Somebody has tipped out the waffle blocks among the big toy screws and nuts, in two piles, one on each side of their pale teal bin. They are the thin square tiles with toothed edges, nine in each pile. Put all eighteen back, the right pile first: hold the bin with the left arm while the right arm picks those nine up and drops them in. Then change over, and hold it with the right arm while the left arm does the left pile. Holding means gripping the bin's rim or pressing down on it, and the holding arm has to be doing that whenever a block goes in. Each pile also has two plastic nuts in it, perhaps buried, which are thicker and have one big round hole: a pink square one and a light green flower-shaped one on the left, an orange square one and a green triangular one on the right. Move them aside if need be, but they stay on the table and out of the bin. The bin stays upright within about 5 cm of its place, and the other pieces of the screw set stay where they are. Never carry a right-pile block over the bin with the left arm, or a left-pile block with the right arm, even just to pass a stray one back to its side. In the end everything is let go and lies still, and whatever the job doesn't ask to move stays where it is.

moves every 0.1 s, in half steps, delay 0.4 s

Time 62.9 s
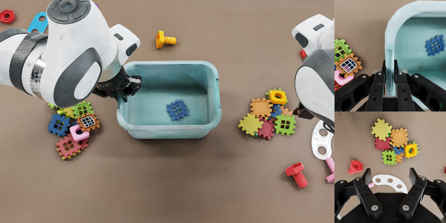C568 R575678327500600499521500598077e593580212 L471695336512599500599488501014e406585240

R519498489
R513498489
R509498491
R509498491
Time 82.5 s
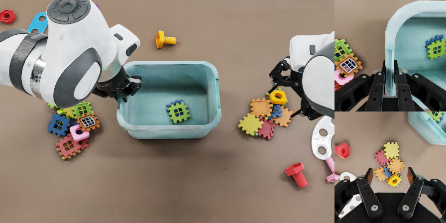C568 R565678324480598500438488578070e594580210 L471695336512599500599488501014e406585240

R492498499501498508500
R492496501501498508500
R494496500501498508500
hold
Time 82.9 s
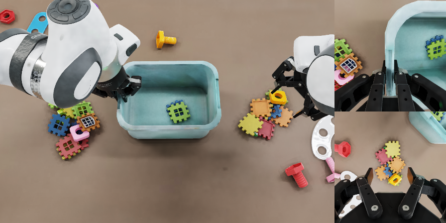C568 R566678324480598500438487577070e594580209 L471695336512599500599488501014e406585240

hold
hold
hold
hold
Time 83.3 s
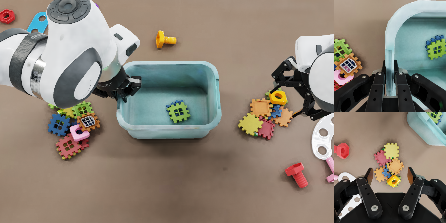C568 R565677324477597500438485577070e594580209 L471695336512599500599488501014e406585240

R488526503495500488500
R478550507489498477500
R469574512484498465500
R461590522481500457500
R458598535481500457500
R459598545481500457500
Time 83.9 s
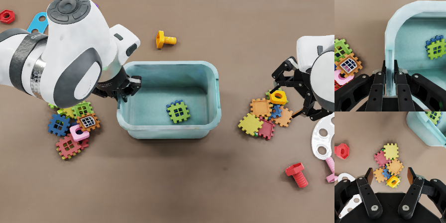C568 R565678324477597499437485576070e594580210 L471695336512599500599488501014e406585240

R469598546479500457500
R477596544481500459500
R483572541486502469500
R488564535493502478500
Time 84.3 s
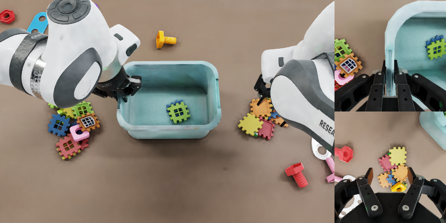C568 R560689322495599492435503576070e591581218 L471695336512599500599488501014e406585240

R496556530497502486500
R502550524501502490500
R501546522503502492500
R500536524505502492500
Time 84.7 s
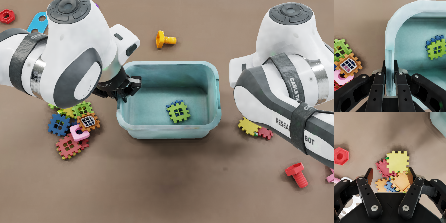C568 R557701323510598483436520574070e588584231 L471695336512599500599488501014e406585240

R501536522505502492500
R501538522505502492500
R501540520505502492500
R501540520506502494500
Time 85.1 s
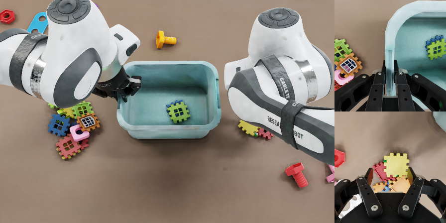C568 R557706323512597480436523573070e587586236 L471695336512599500599488501014e406585240

R501542520506502494500
R503542520506502494500
R503538520506502494500
R503532522506502494500
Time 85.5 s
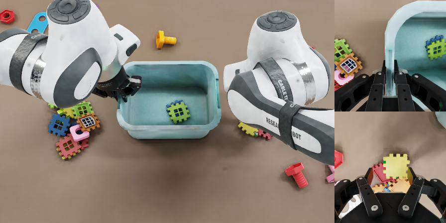C568 R558708323513597480436523573070e587587237 L471695336512599500599488501014e406585240

R503526522505502492500
R503524524505502492500
R503522524505502492500
R502522524506500494500
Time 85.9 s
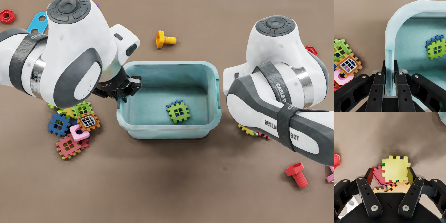C568 R557711322512597480436523573070e587587238 L471695336512599500599488501014e406585240

R499520520
R497516514
R495506510
R495498508
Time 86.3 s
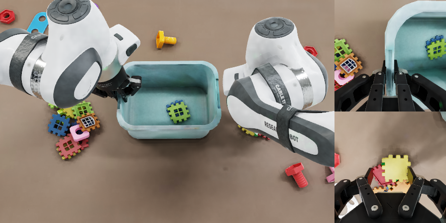C568 R558712323514597481437523574070e587587238 L471695336512599500599488501014e406585240

R496496504
R498496502
R500496500
R502496498
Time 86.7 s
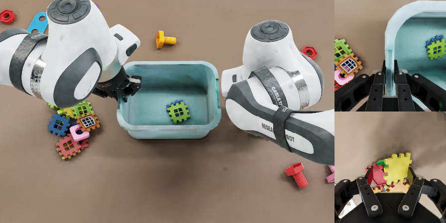C568 R558715325515597482437523574070e586588240 L471695336512599500599488501014e406585240

R502498496
R502498496
R502498496
R502498496
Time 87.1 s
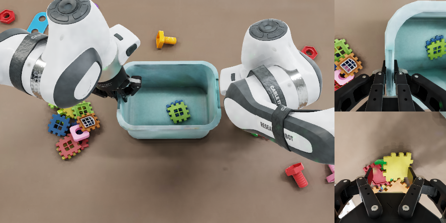C568 R558714326515597483437523574070e586588241 L471695336512599500599488501014e406585240

R502498496
hold
hold
hold
R502500498500500500488
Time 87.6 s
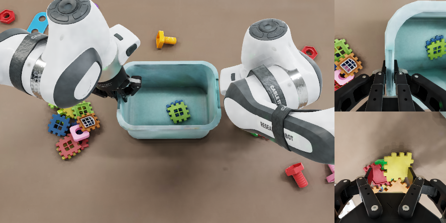C568 R558714325515597483437523574070e586588241 L471695336512599500599488501014e406585240

R502500498500500500488
R502500498500500500466
R504504496498502500477
R504502496498502500479
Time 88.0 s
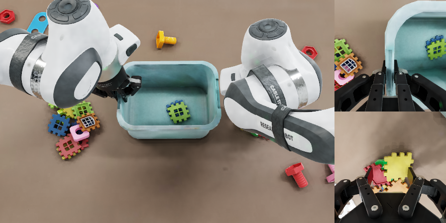C568 R558714325515597482437523574070e586588241 L471695336512599500599488501014e406585240

R503506492498500500494
R501506490
R499494492
R503456492500500506464
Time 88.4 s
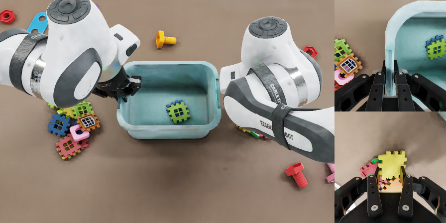C568 R558713326515597483437523574039e586588241 L471695336512599500599488501014e406585240

R507420492503500512464
R513384491510502525465
R523366487514502537478
R535364482519500545494
